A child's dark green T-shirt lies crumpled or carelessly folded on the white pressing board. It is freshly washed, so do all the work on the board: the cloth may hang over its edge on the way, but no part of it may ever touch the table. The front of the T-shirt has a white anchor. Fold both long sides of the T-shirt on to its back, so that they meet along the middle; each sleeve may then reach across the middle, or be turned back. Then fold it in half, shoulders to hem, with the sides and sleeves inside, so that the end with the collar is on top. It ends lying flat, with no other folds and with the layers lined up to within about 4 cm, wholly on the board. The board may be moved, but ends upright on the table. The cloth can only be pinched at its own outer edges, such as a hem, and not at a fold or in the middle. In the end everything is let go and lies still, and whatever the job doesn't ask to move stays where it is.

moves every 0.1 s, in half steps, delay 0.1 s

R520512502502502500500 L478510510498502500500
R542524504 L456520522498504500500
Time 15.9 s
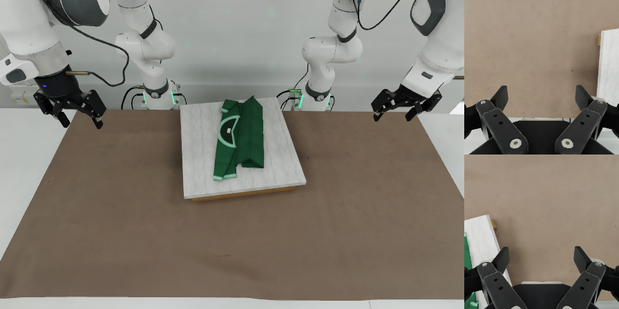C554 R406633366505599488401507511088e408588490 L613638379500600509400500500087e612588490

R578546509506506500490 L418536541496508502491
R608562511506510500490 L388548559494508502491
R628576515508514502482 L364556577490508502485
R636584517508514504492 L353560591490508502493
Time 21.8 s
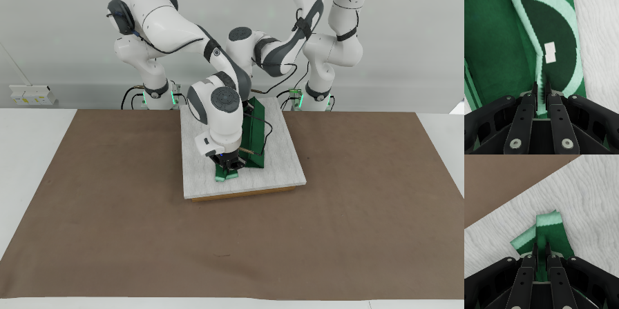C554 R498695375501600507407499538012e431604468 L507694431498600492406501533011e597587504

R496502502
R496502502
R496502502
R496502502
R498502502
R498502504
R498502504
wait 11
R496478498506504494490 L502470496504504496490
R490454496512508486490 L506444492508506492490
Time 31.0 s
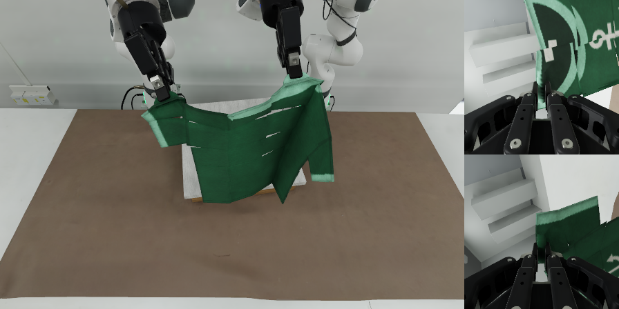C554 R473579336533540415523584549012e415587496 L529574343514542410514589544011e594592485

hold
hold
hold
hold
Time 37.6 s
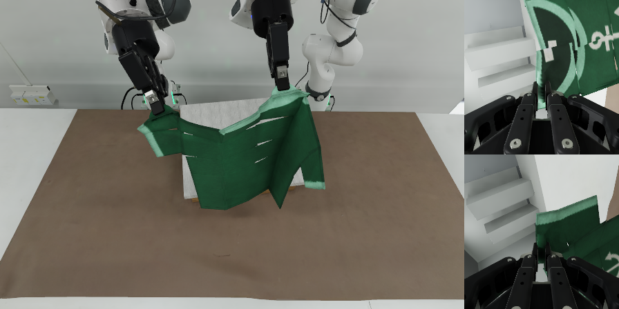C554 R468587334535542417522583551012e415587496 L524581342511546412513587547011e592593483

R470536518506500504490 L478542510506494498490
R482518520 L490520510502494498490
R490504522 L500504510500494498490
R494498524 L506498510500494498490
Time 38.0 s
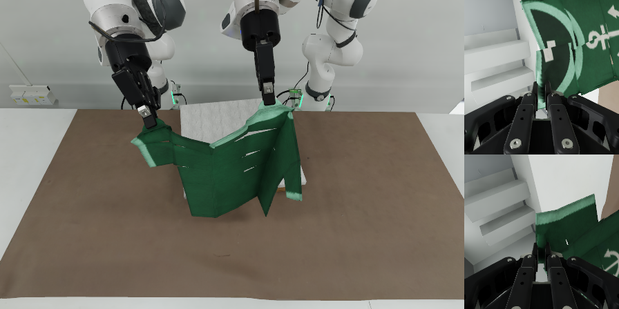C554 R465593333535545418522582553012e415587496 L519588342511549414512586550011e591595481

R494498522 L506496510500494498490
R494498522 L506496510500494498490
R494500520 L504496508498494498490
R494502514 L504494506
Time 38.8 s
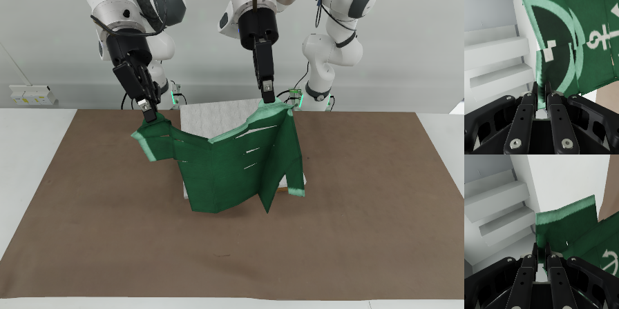C554 R464593337535545418521582554012e415586499 L519588344514549414511586551011e590595481

R500500496
R502498496
R502498496
R504498496
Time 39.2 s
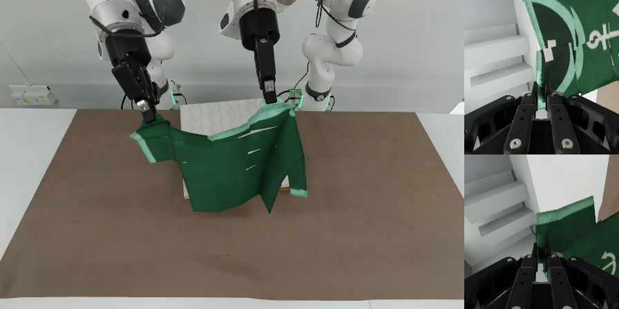C554 R463593337534546418521582554012e415586499 L520588343514549414511586550011e590595481

R504498496
R504498496
R504498496
R504498496
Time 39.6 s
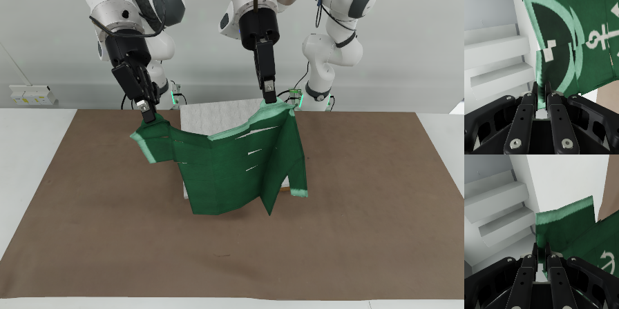C554 R463593337534546418521582554012e415586499 L520588343514549414511586550011e590595481

R504498496
R502498496
R502498496
R502498496
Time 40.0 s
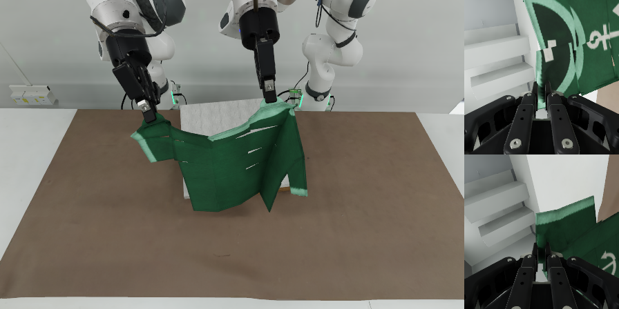C554 R464593337535546418521582554012e415586499 L520588343514549414511586550011e590595481

R502498496
R502498496
R500498496
R500498496
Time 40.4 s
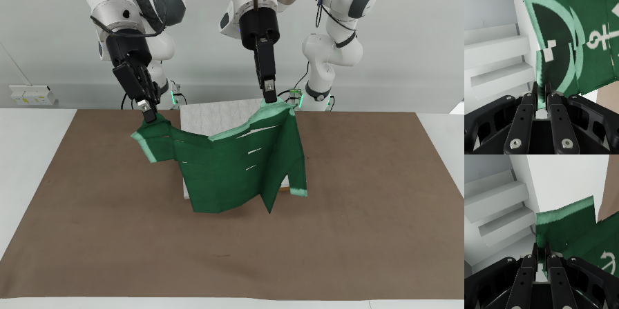C554 R464593337535546418521582554012e415586499 L520588343514549414511586550011e590595481

R500500496
hold
hold
hold
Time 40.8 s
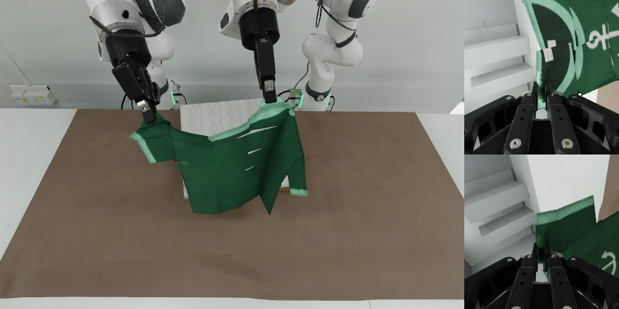C554 R464593336535545418521582554012e415586499 L520588343514549414512586550011e590595481

hold
hold
hold
hold
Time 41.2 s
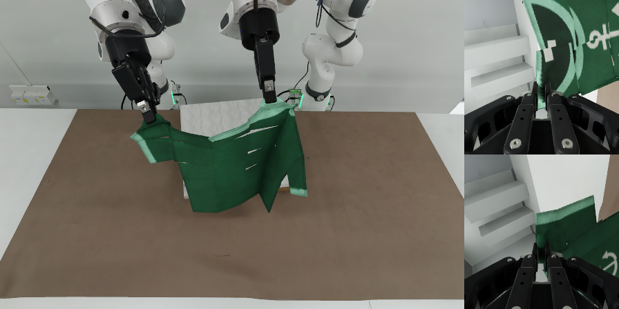C554 R464593336535545418521581554012e415586499 L520588343514548414512586550011e590595481

hold
hold
hold
hold
hold
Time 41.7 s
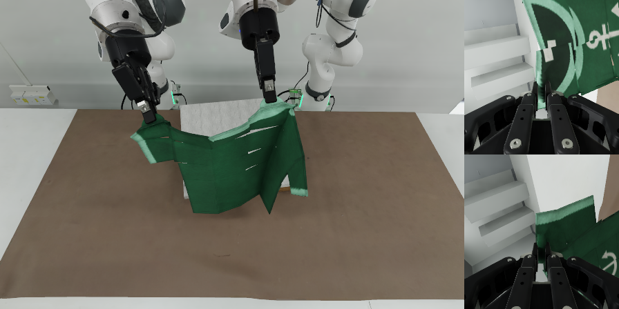C554 R464593336535545418521581554012e415586499 L520588344514548414512586550011e590594482

hold
hold
hold
hold
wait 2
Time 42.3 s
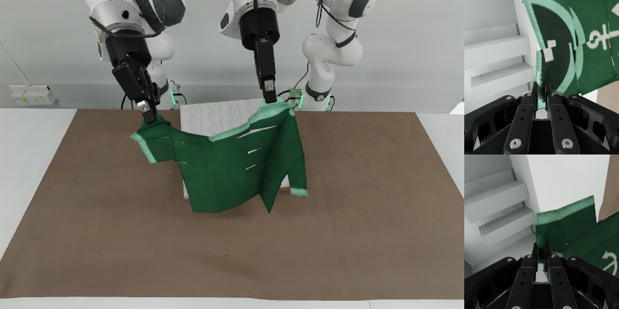C554 R464593336535545418521581554012e415586499 L520588344514548414512586550011e590594482

hold
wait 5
R506514520506498500490 L506516518510498502490
R514530538514496502490 L512530536518498502490
R520546564524492502490 L518548564526494504490
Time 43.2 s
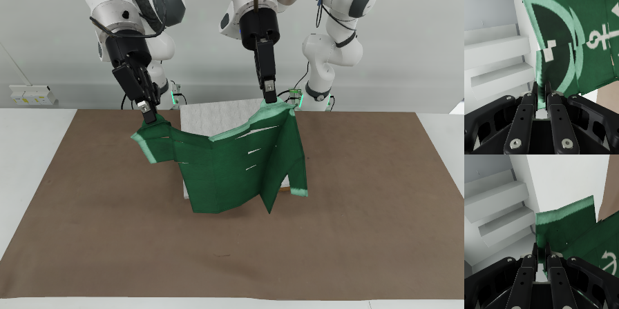C554 R464594336535546419521581555012e415586499 L520589344514549414511585551011e591594482

R523554586528490504490 L527556586532494502490
R515546620526490504490 L523548618532494502490
R505538644520490504490 L517538644528494500490
R493532666516490506490 L509530664524494500490
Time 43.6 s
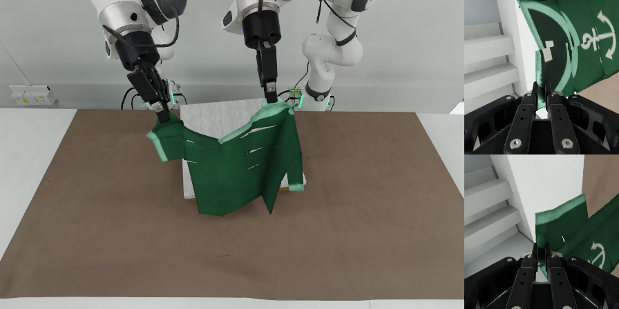C554 R469600345539556427517573566012e415585504 L522595353515560421506579561011e593592487

R483530680512490506490 L505526678520492498490
R473540686512488508490 L501538682520492500490
R469552684512488508490 L499550680520490502490
R467574678514488508490 L495570672522490504490
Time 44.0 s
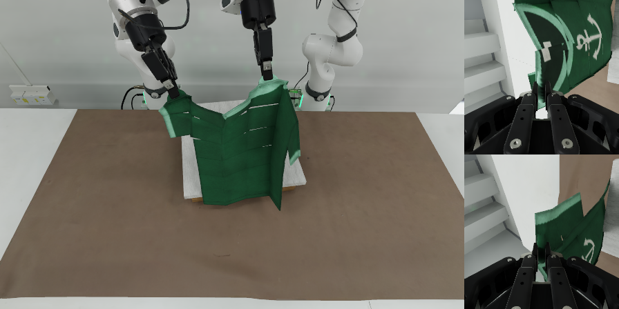C554 R470603367542562434511569572012e416585522 L522599376517567428503573568011e597587501

R467588670516486508490 L493584666524490504490
R467604664516486508490 L489600658524492504490
R467610658516484508490 L487606656524492504490
R467614654516484506490 L485610654524492504490
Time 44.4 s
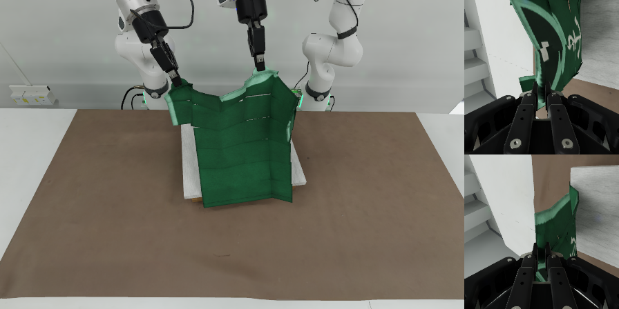C554 R467614389543570443503562578012e415588540 L520610398518574436498566575011e601586513

R467614654516484506490 L487608654524490504490
R469614652514484504490 L485608652524492506490
R471614650514482504490 L485608650522492506490
R471616646510482504490 L487610646520492506490
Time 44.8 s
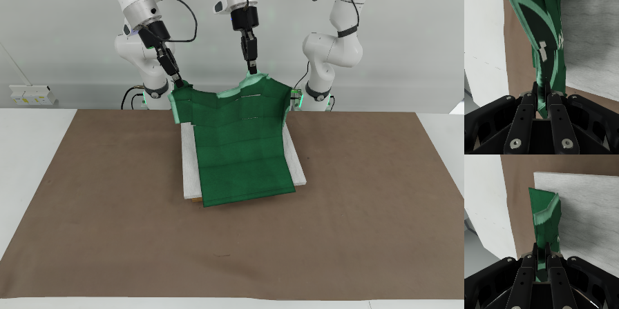C554 R464631408543578454494554584012e412594554 L518628418519582445491557582011e605586521

R473618642508482504490 L487614644518492506490
R475622636506484506490 L485618638516494506490
R477626632504484506490 L481620632512496508490
R477628628502484506490 L481622626512496510490
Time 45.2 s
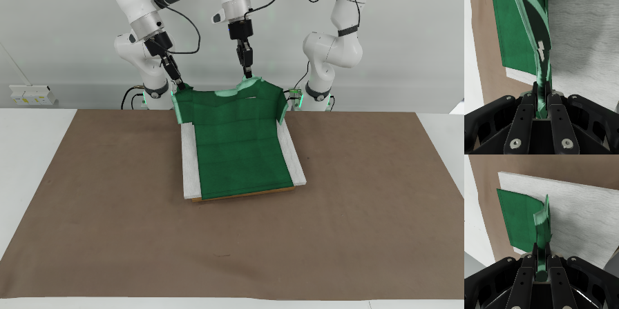C554 R461648426542583463485547587012e408602566 L516646437520586454484550585011e608586526

R479632624500484508490 L481624624510496510490
R479632622502484510490 L481624624514496512490
R481632620504484512490 L479624624516496514490
R481624614512484516490 L479614620524496516490
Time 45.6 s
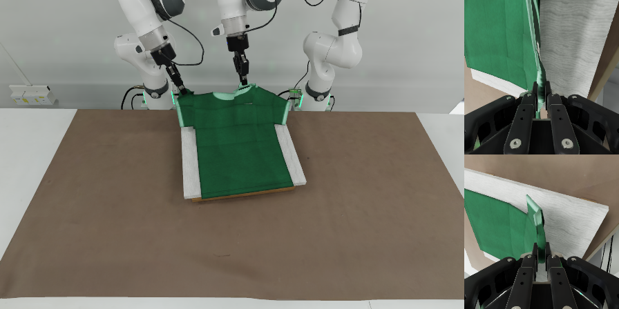C554 R458668442539587470475541588012e403613577 L514667453517590459478544587011e609587530

R481616606518484518490e486578552 L481606614530496518490
R483592586518488518490e498550534 L483580596530498518490
R486572566516490516490 L483560580528498516490
R490542540510492510490 L484530556520500512490
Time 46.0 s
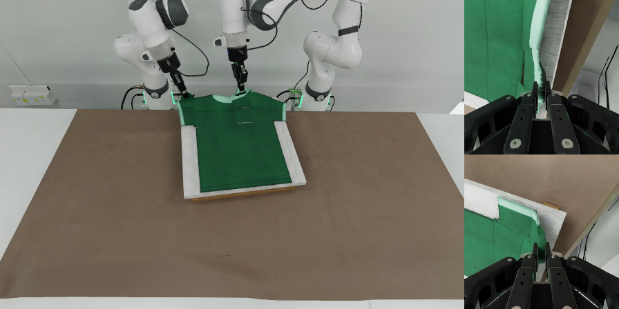C554 R456684456532593482466529589012e401620583 L513684466512595472471530591011e610587531

R494524524504496504490 L486510544514502508490
R496512516 L488512540512504504490
R498508512 L488512538510506502490
R498508512 L488512536510506502490
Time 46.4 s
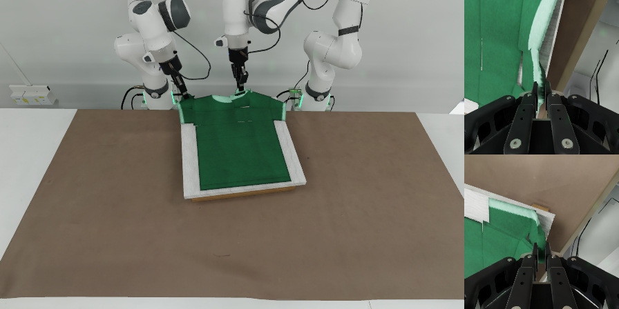C554 R456687459529595485463525590012e402621583 L512685468509596475469527591011e611587531

R498508512 L490512536510506502490
R498506510 L492512532510506500490
R498504508 L494512526508506500490
R498504508 L496512522508506500490
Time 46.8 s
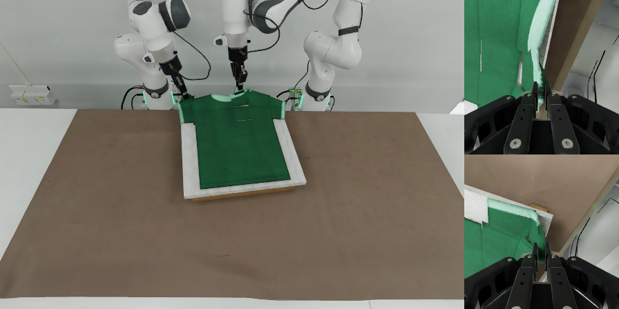C554 R455688460528595486463525590012e401621583 L511685470508597476469525591011e612587531

R498504506 L496512522508506500490
R498506504 L496512522508506500490
R496510504 L496512524508506500490
R494512502 L496512524508506500490
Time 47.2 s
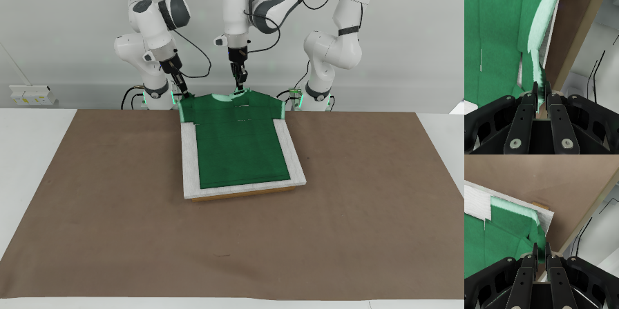C554 R456687460529594484462527589012e401623584 L511685469508597476468525591011e612587531

R494514502 L496512524508506500490
R494514502 L496512522508506500490
R496512502 L496512522508506500490
R496510502 L496512522508506498490
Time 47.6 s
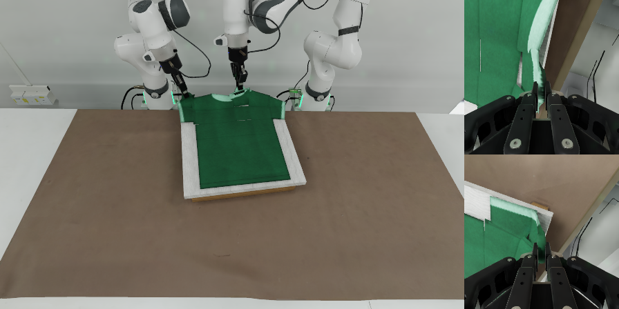C554 R456687460529594484462527589012e400624585 L511685470508597476468525591011e612587531

R496508500 L496512524508506498490
R498506500 L496512524508506498490
R498506500 L496512524508506498490
L496512520506506498490
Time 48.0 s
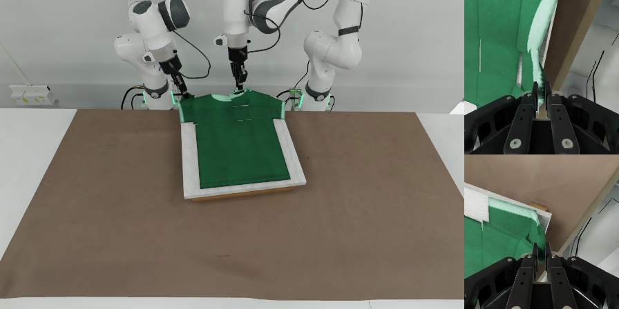C554 R455688461529594485463526589012e400624585 L511685470507597476468525592011e612587531

L498510518506506498490
L498510516506506498490
L498510516506504498490
L498510514506504498490
L498510514506504498490
L498510514506504498490
L498510514506504498490
L498510514506504498490
L498510514506504498490
L498510514506504498490
L498510514506504498490
R500498498502500500515 L498510514506504498516
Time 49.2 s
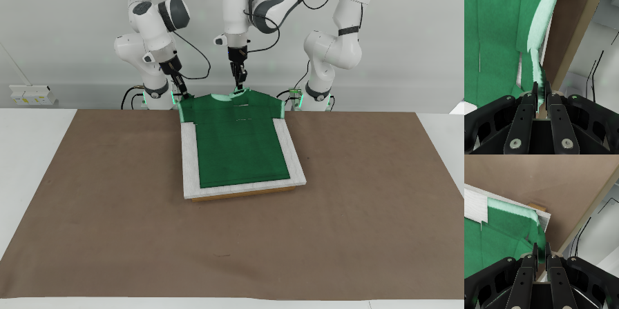C554 R455688461529594485463526589012e401623585 L511685471507597476469525592011e612587531

R500498498500500500515 L498510514506504498516
R500498498500500500515 L498510514506504498516
R502492496500498500505 L496506512506506500507
R506482492 L488494506502506500500
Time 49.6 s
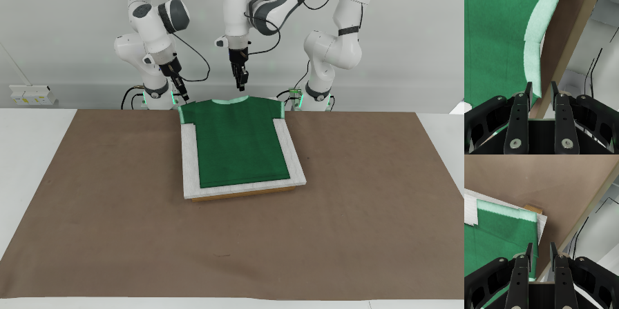C554 R454691461529595487463523590027e401622584 L512687472508597478469523592027e612587531

R508476490494498498500 L486490500
R508472490492498498500 L488490498
R510472490492500498500 L488490498
R508474494494500498500 L490490496
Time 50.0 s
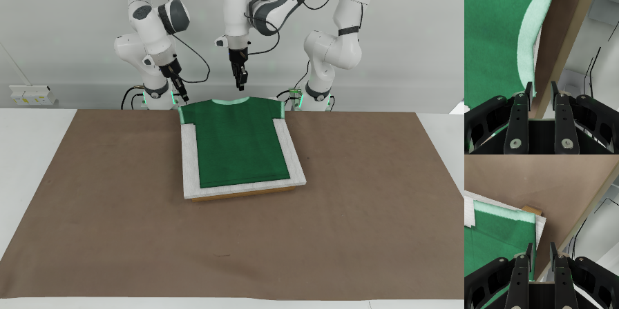C554 R454691461528595488462523590026e401621583 L512687473508597479471523593027e612587531

R506480496 L494494498
R502488500 L498498498
R494470504500500504500 L500474502506500500500
R488450506504500510500 L500448504508500500500
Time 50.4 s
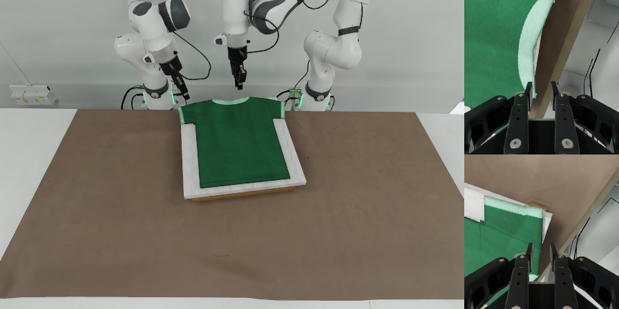C554 R456688460529595486462525589026e401621583 L511686473507597478471523593027e612587531

R470422490504486516500 L518428484512480510500
R454404470504472522500 L540418464514460518500
R440416440500450520506 L568444438512436524507
R433440414500434518506e519374392 L591468419508420528507
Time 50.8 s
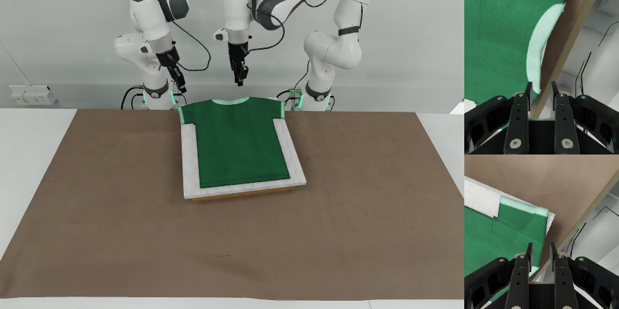C554 R452677458524596485453525585027e403619582 L511678469503599486461514591027e614587531

R431466396502422516510e507356366 L605492411506410528510
R431482388504418514505 L611510409506406526500
R433488380504416512508 L611518407506404526507
R435488378502416512500 L607520407508402526500
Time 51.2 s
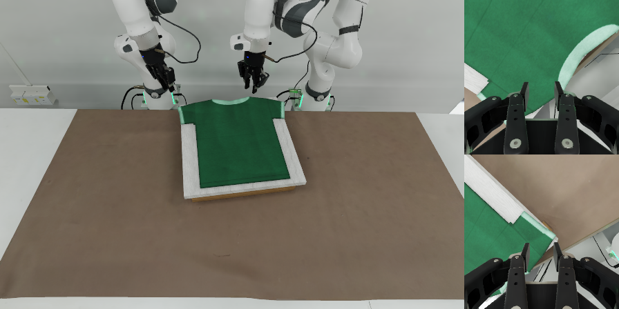C554 R441668446523597489423525559037e405606571 L523676454496600493426502568037e617587533

R437496378500414510507 L603522409510402526507
R441504378498414510500 L601524409512402524500
R449524388496420508500 L593532415512410522500
R455540396498426508500 L586538423512416520500
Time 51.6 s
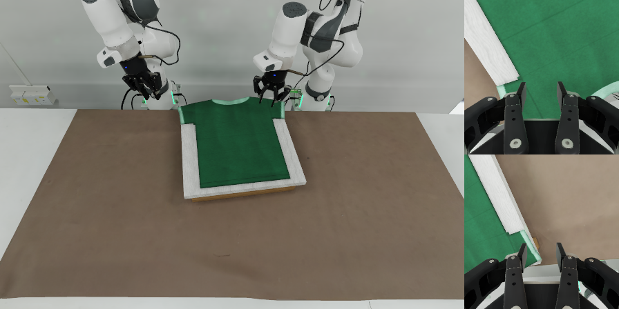C554 R430665430523597494405524521044e403593552 L537679438487599497404488527044e616588534

R465546418498440508500 L566540440510430516500
R476544434500452508500 L550540454510444512500
R488534456502470508500 L526530474506464506500
R498526474502482508500 L512520488504476504500
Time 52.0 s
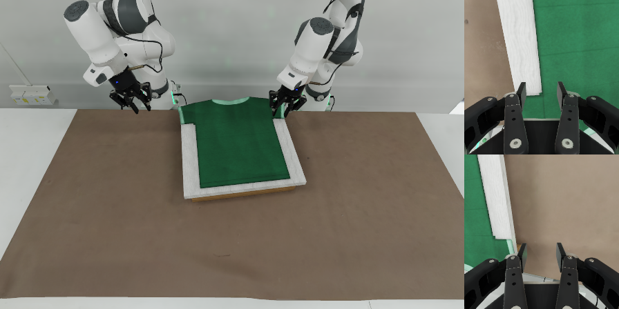C554 R424669418524597498403523493044e401588539 L548683428480598498402480495044e615587532

R502520484502490506500 L502510496500486502500
R504518490502494506500 L502506498500488502500
R504518490502494506500 L502504500498490502500
R504518492504494506500 L502504500498490502500
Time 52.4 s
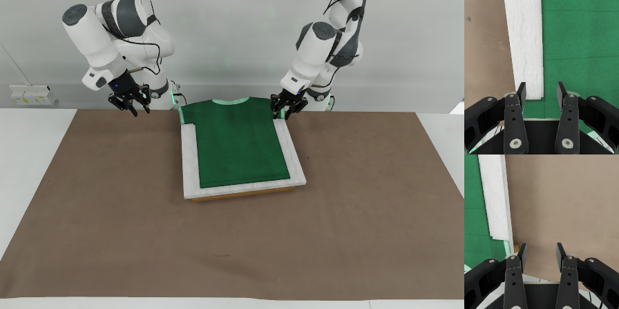C554 R423669417523597499403523489044e401587536 L548685427480598498403480490044e614587531

R504518492504496504500 L504504500498492500500
R502514492 L504504502
R500508492 L504502504
R498502496 L502500504
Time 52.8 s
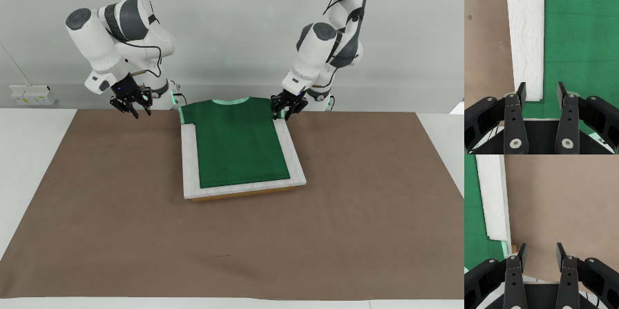C554 R424672416521598500403521487044e400587534 L548685427479598497403479487044e614587531

L502498504
R500496502 L502496504
R500496504 L502496504
R500498504 L502496504
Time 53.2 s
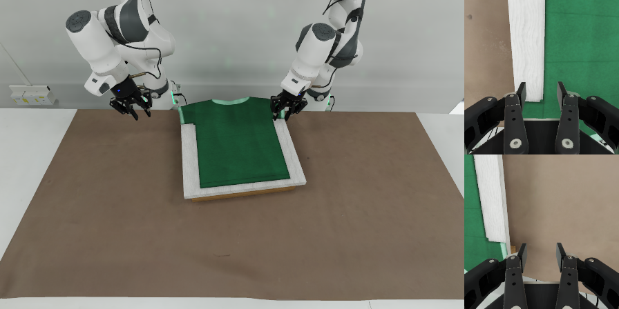C554 R424672415521598501403521487044e400586532 L548686427480598497403479486044e613587531

R500498506 L502496504
R500498506 L502496504
R500498506 L502496502
R500498506
R500498506
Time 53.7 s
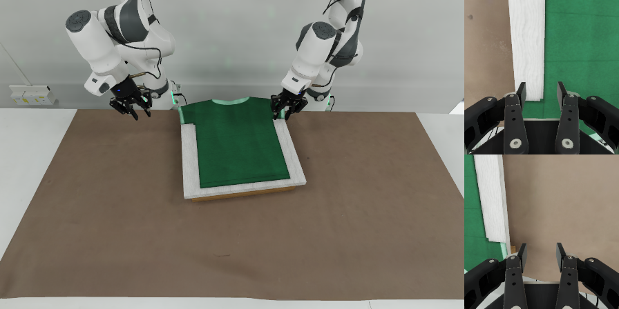C554 R424672415521598501403521487044e400586532 L548685427480598496403479487044e614587532

R500498506
R500498506
R500498506
R500498506 L492520500504502488500
R500498504 L482536500504504476500
L476556500506504466500
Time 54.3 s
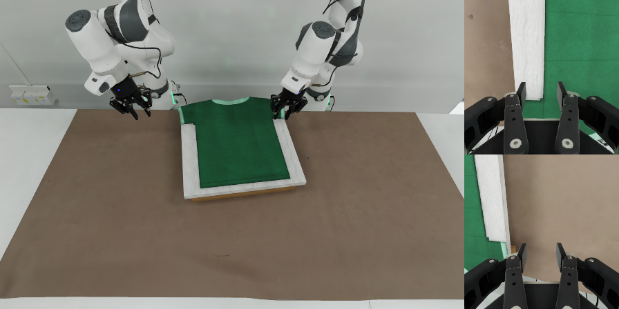C554 R424672415521598501403521487044e400586532 L548685427480598496403479486044e614587532

L472570494508506460500
L476564484510504470500
L480554476510504480500
L488536472508504488500
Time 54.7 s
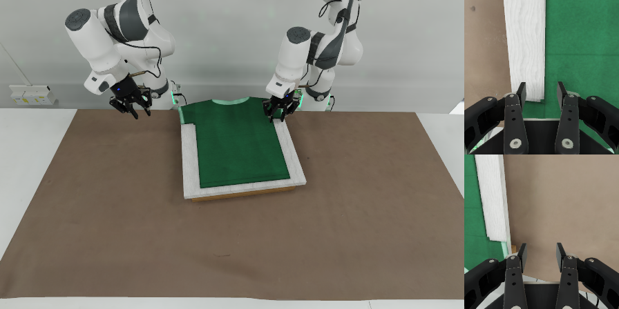C554 R424671416521598501403521487044e400586533 L545693431496600497401495487044e609586528

L494520472504502492500
L494510474502502494460
L492504476500502496460
L492504476500504496460
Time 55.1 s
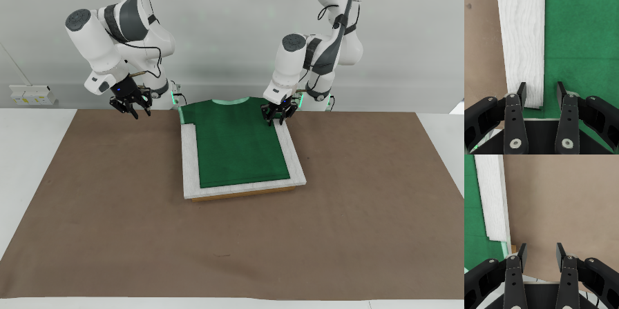C554 R424671416521598501403521487044e400586533 L545696430498600499401498487036e607586523

L494506478502504496473
L494508482502502496488
L494508486502502498489
L496508492502500498489
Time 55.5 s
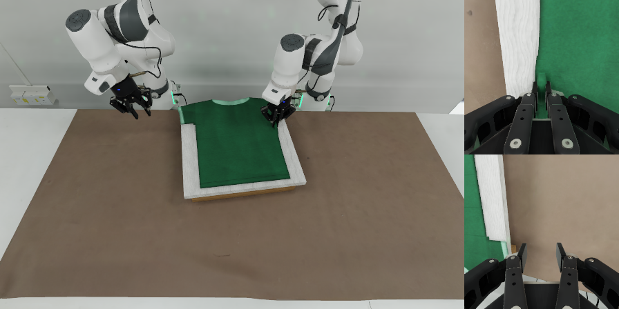C554 R424671416521598501403521487044e400586533 L545696428499600498401499488012e607585522

L500506498502500498489
L502506502
L502506502
L504506504
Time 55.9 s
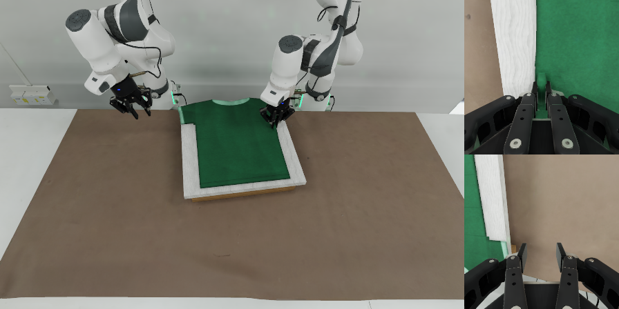C554 R424671416521598501403521487044e400586533 L544696427499600499401499489012e606585520

L504506504
L502476504
L498448504
L486410502
L472376498
L448366494500500494490
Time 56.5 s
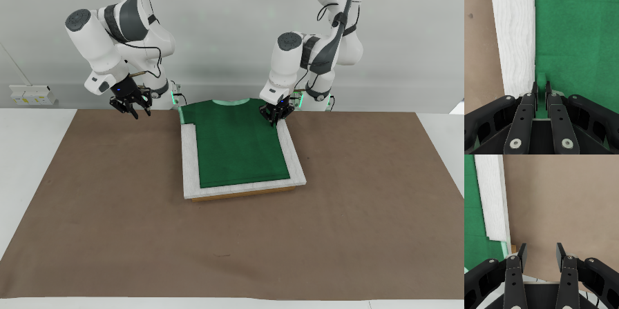C554 R424671416521598501403521487044e400586533 L543691427500600501401500488012e606585520

L428368496500500488490
L400398497500502476490
L378432493504502468490
L364482489508502464490
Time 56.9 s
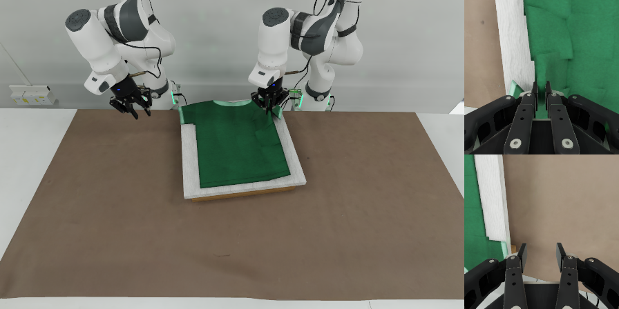C554 R424671416521598501403521487044e400586533 L534674426509600499401509487012e603586516

L358520483512502464490
L366556483514502464490
L378578485514500464490
L404576491512500470490
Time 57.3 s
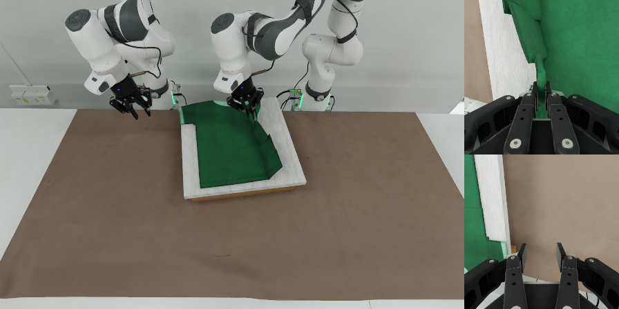C554 R424671416521598501403521487044e400586533 L517678423529596501405529488012e592590494

L426564496510500474490
L450536504506500486490
L468518508504502494490
L478502510502502500515
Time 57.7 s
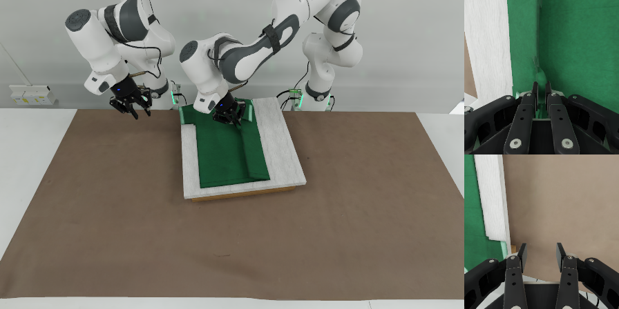C554 R424671416521598501403521487044e400586533 L508688421542591505410542488011e580601476

L486492512502502502515
L486492514502502504515
L486490514500502502507
L488486512
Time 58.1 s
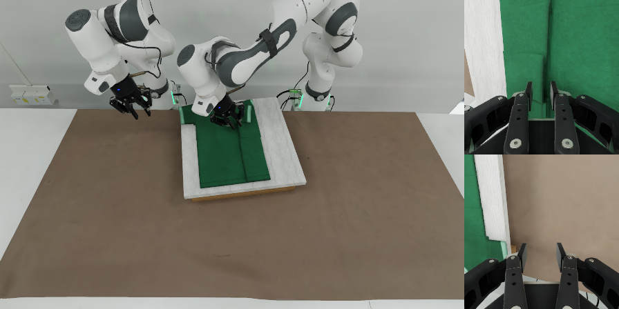C554 R424671416521598501403521487044e400586533 L508689421543590505411543488026e579602475

L490484510
L496486508
L502490504
L508492504
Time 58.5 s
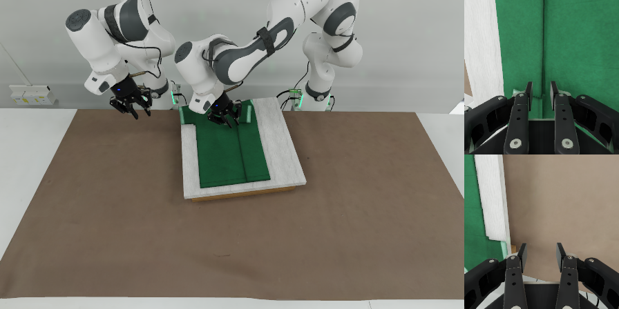C554 R424671416521598501403521487044e400586533 L505689422542591504410542489026e578603475

L508494504
L508494504
R524508502 L502470504500502508500
R548518502 L496446504500502514500
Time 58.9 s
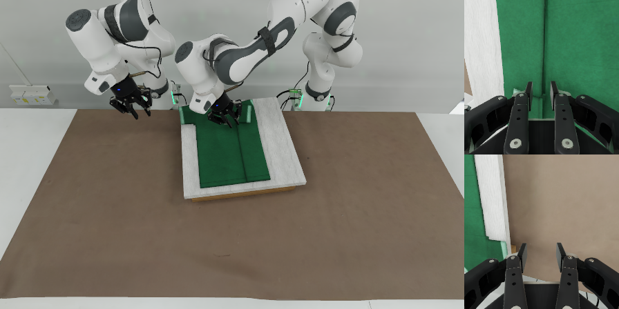C554 R424671416521598501403521487044e400586533 L505688422541591505410542488026e579602476

R588532503 L518422510500516528500
R622542505 L544406514502532538500
R650552507504504498500 L594422527504552542500
R664560505506504498500 L640446543502566540500
